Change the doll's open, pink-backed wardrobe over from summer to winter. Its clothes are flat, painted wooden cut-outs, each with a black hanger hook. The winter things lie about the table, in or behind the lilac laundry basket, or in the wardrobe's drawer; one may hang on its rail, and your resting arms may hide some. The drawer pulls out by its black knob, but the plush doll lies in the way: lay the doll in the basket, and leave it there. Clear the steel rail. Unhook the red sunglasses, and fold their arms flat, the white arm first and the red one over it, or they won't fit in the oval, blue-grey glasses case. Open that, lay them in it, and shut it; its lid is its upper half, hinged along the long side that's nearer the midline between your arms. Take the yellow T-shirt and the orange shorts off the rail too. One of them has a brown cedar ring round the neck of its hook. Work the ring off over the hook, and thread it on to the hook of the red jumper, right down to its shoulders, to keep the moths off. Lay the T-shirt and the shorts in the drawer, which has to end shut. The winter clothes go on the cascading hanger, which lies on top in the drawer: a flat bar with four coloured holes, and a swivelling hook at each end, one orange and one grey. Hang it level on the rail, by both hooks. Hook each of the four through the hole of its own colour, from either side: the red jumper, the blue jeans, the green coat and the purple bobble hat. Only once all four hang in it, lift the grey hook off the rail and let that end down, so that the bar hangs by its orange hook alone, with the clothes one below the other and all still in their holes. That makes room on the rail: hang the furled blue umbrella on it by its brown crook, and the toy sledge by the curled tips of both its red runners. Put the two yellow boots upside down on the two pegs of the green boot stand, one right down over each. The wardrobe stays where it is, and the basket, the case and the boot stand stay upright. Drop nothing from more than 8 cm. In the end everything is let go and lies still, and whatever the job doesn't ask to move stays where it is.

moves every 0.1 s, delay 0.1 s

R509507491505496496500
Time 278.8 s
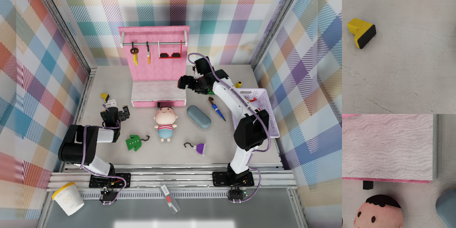C560 R519685395463581544592540504093 L417719384477546586597500526093

R518513483510491493500
R525515475516487490500
R526502478523485491500
R527492486528484491500
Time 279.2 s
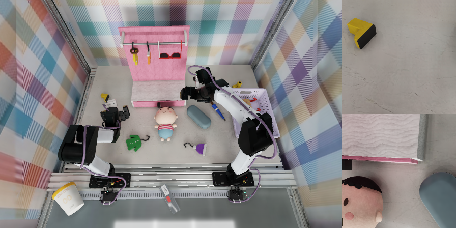C560 R524696385465585541594533512093 L417719384477546586597500526093

R527492490529484491500
R526497491528484490500
R526500489527483489500
R526501488527483489500
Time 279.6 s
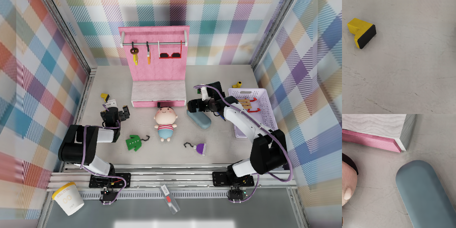C560 R534701375466579551592518534093 L417719384477546586597500526093

R526499488528483489500
R524499488527483490500
R519497491525484491500
R512494495522485493500
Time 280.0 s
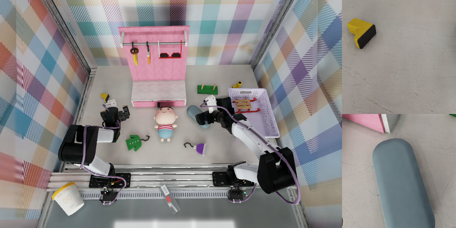C560 R544707368467573560588500548093 L417719384477546586597500526093

R502495502515487496500
R495497508509489498500
R492499510505491499500
R493502509503493499500
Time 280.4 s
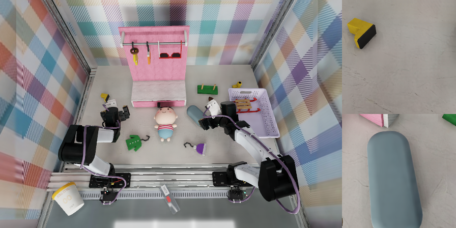C560 R545709367465570562583492555093 L417719384477546586597500526093

R494500509503494500500
R493497510503495501500
R493497510503495501500
R493496510503496501500
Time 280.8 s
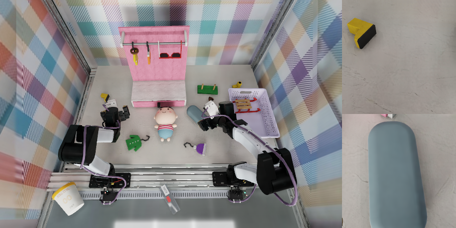C560 R545714367465573559581492558093 L417719384477546586597500526093

R493493511504496502500
R493489511505496502500
R493487511505496502500
R494485511506497503500
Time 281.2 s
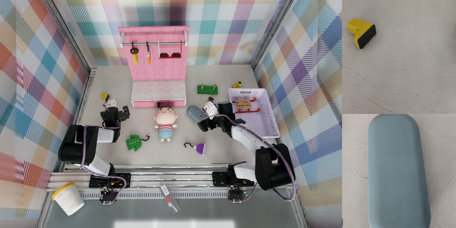C560 R545717367465575556580492560093 L417719384477546586597500526093

R494484511506497503500
R494484511506497503500
R494484511506498503500
R494484511506498503500
R494484511506498503500
R494484511506498503500
R494484511506498503500
R494484510506498503500
R495486509505498503500
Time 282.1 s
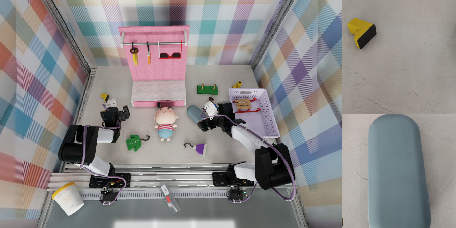C560 R544716368465574557580492560093 L417719384477546586597500526093

R496490507504498502500
R497493504503498501500
R498493504
R499493504
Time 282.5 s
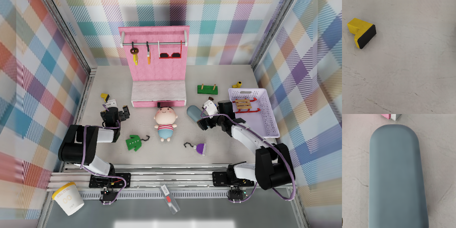C560 R543714369463573558579492561093 L417719384477546586597500526093

R498494504
R499494504
R499494504
R499494504
R499494504
R499494504
R499494503
R500496502
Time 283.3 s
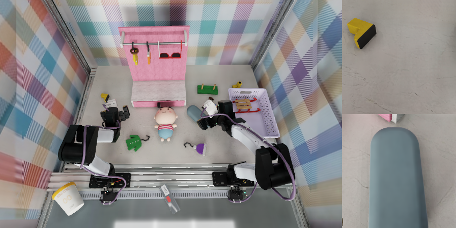C560 R543713370462572559578491561093 L417719384477546586597500526093

R500498501
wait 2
R496510506496499499500
R492521510492498498500
R492520509492499498500
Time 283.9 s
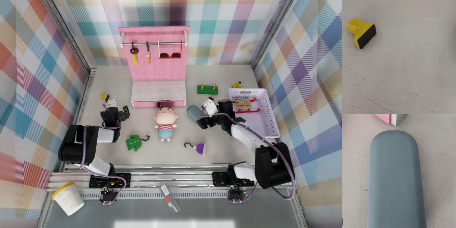C560 R543714371462573557578492562093 L417719384477546586597500526093

R491521507492498498500
R491517506494498498500
R490519507493497498500
R491518503494497498500
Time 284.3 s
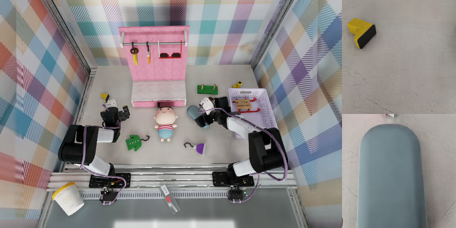C560 R541720375463578551578495563093 L417719384477546586597500526093

R492515501495498499500
R493510499496498499500
R492509499496498499500
R492509499496498499500
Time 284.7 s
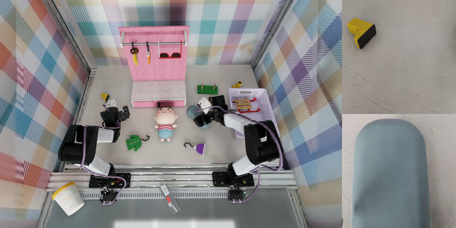C560 R540724377464580548577497564093 L417719384477546586597500526093

R493511498496498499500
R494513497495498499500
R494513497495498499500
R493511498496498499500
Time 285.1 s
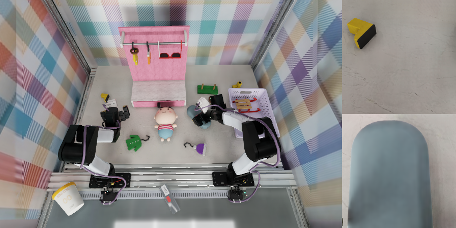C560 R539726378464581546577498564093 L417719384477546586597500526093

R494509496496498499500
R494507495497498499500
R495506494497499499500
R496506494497499499500
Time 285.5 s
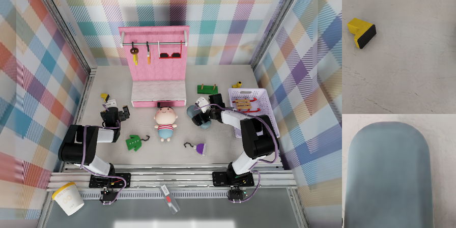C560 R538727379464582545576498565093 L417719384477546586597500526093

R497506494497499499500
R497506494497499499500
R497506494497499499500
R497506494497499499500
R497506494497499499500
R497506494497499499500
R498506494
R499505495
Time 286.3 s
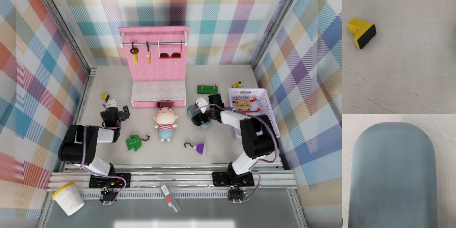C560 R537727378463582544576499565093 L417719384477546586597500526093

R501504496
R501503496
R501503496
R501503496
R501503496
R501503496
R501503496
R501503496
R501503497
R501503497
R501503498
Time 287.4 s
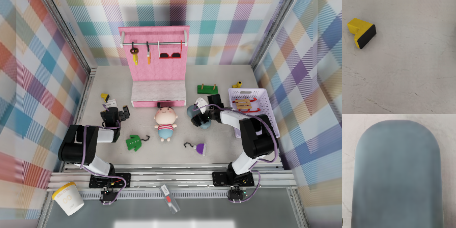C560 R537728378463582543575499566093 L417719384477546586597500526093

R501502498
R501502498
R501502498499500500495
R501502498499500500495
R501502498499500500492
R501502498499500500492
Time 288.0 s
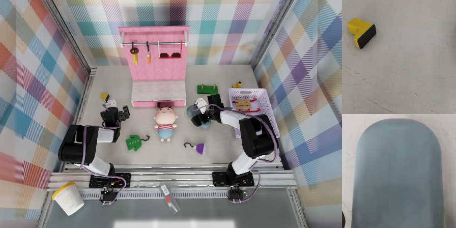C560 R537728378463582543575499566088 L417719384477546586597500526093

R501502498499501500492
R501502498499501500492
R501502499499500500492
R501502499499500500492
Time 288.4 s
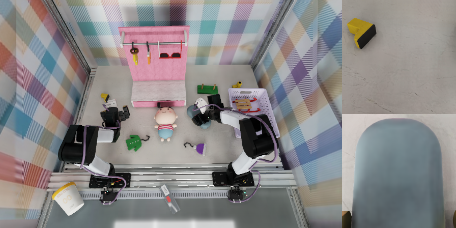C560 R537728378463583543575499566075 L417719384477546586597500526093

R501502498499500500492
R501501499500501500492
R501501499500501500492
R501501499500501500495
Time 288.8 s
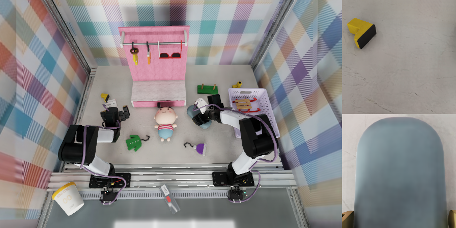C560 R537728378463583543575499566070 L417719384477546586597500526093

R501501499500500500495
R501501499500500500506
hold
hold
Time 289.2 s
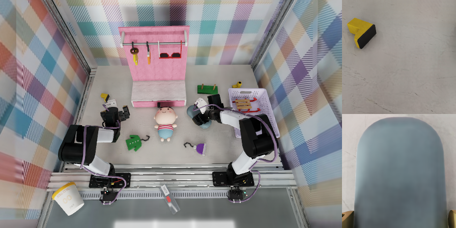C560 R537728378463583543575499566070 L417719384477546586597500526093

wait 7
R500497499504501495500
R500493498509501491500
R500490498513502486500
R501487499516502484500
R503486503517503482500
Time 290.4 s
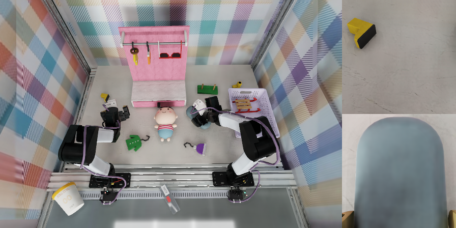C560 R535728375470582548573488567070 L417719384477546586597500526093

R505484506519504482500
R506483508520504481500
R506481508521504481500
R506480509521504481500
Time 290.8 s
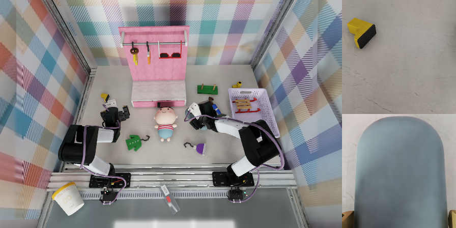C560 R534727374481580557570471565070 L417719384477546586597500526093

R507479509522504481500
R507479509522504481500
R506478509523504481500
R506478509523504481500
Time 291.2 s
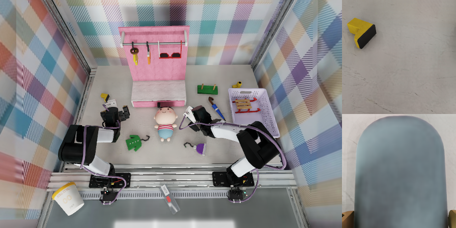C560 R533726373493573568562450560070 L417719384477546586597500526093

R505479508523505481500
R504480508523505482500
R503482508522505482500
R503484507522505482500
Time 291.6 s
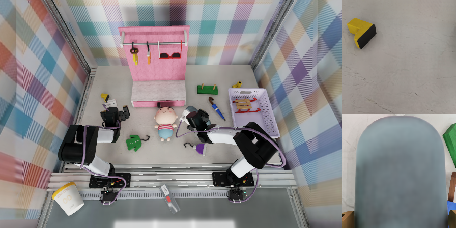C560 R532723372505559580549429550070 L417719384477546586597500526093

R503484506522505482500
R503483504522505482500
R503483504522505482500
R505483504517506487500
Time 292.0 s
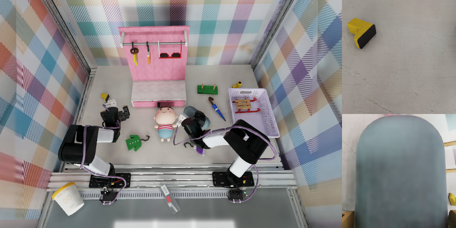C560 R531723372511546588537416540070 L417719384477546586597500526093

R506483505513506492500
R507484505509506496500
R506486504508505498500
R505490503506504499500
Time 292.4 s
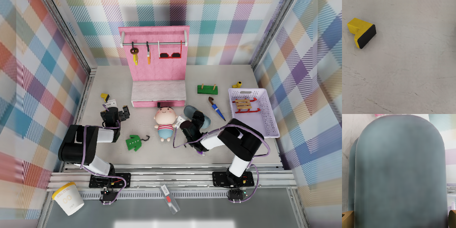C560 R531721373516538591530410532070 L417719384477546586597500526093

R505492502505504499500
R504492502505504499500
R504492502505504499500
R504492502505504499500
R504492502505504500500
R504492502505504500500
R504492502505504500500
R504492502505504499500
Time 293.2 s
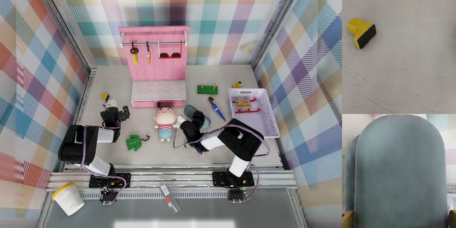C560 R531720373516537592529410531070 L417719384477546586597500526093

R504492502504504499500
R504492502504504499500
R504492502504504500500
R504492502504504499500
R504492502504504499500
R504492502504504499500
R504492502504504499500
R504492502504504499500
R504492502504504500500
R502493502504503500500
R500494502503502501500
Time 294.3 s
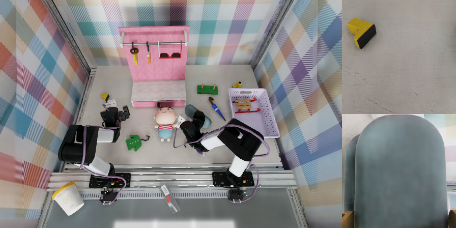C560 R532720373518535592529409529070 L417719384477546586597500526093

R499495502503501501500
R499496502
R498496502502501501514
R498497502502501502509
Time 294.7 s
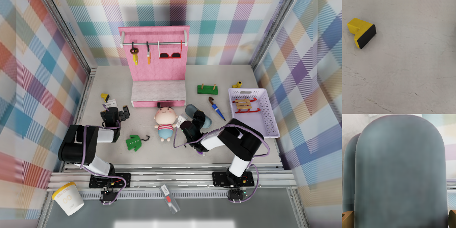C560 R533719373519534592528408528072 L417719384477546586597500526093

R498497502
R498497502
R498497502
R498497502
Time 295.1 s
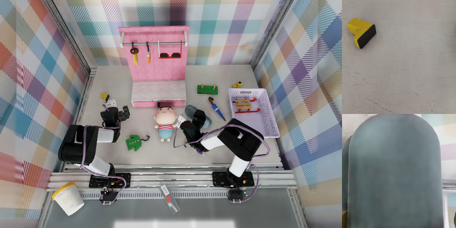C560 R533719373520534592528408528080 L417719384477546586597500526093

R498497502
R498497502
R498497501
R498498501
R498498501
R498498501
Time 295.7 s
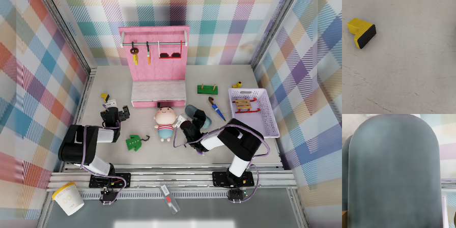C560 R533719373520533592529408527080 L417719384477546586597500526093

R498499501
R498499501
R498499501
R498499501
R498499501
R498498501
R498499501
R498498501
R498498501
R498498501
R498498501
R498498501
R498498501
R498499500
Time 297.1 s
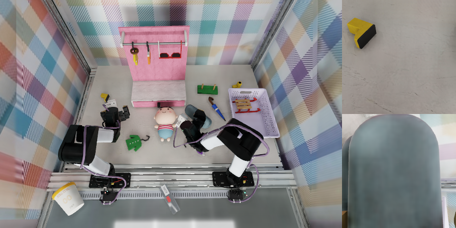C560 R533719373520533592529408527080 L417719384477546586597500526093

R498499500
hold
hold
hold
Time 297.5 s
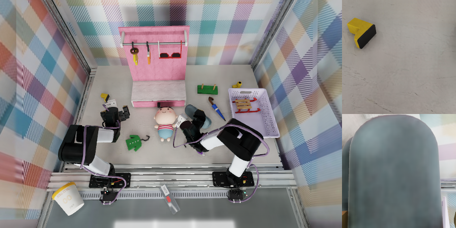C560 R532719373520533592530408526080 L417719384477546586597500526093

R499494496499500501500
R498489490498500502500
R500486489492500508500
R504483491488500513500
R507487494483500517500
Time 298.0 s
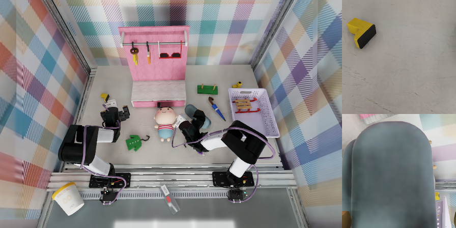C560 R530713372517536592538412528080 L417719384477546586597500526093

R508497493479498517500
R511507490475497516500
R509510487473496516500
R507507486473495518500
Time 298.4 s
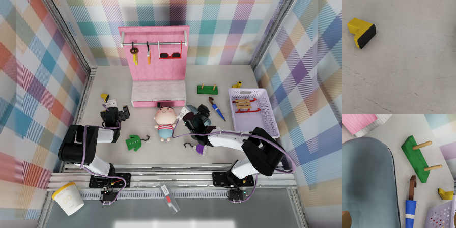C560 R532708373509550586554425538080 L417719384477546586597500526093

R504504486474495519500
R504505485474495520500
R502507484474494520500
R501508484474494521500
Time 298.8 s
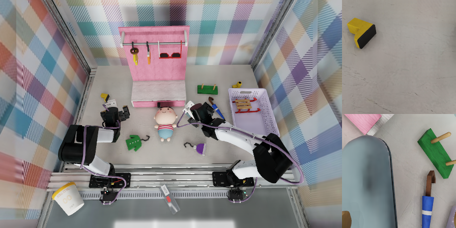C560 R534706373499564577566443549080 L417719384477546586597500526093

R500507484474494522500
R499506485475494523500
R497505485476494524500
R496506485476493524500
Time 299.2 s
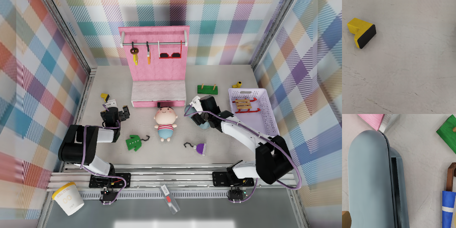C560 R537707373483577562576470558080 L417719384477546586597500526093

R495508484475493524500
R494509485475493525500
R493510484475493525500
R491510484475493526500
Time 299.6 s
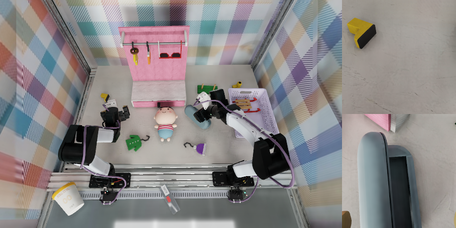C560 R539708374466581548579497561080 L417719384477546586597500526093

R490509484476493527500
R486511485480493522500
R483511486485494517500
R481510487489494512500
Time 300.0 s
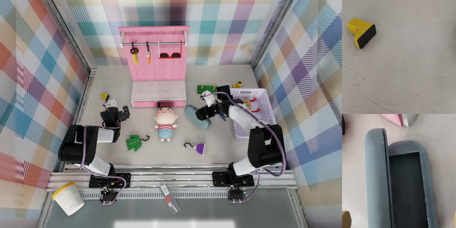C560 R538712374452581535577520561080 L417719384477546586597500526093

R485505489492495510500
R487503492495496508500
R486502493497496507500
R486504495497496507500
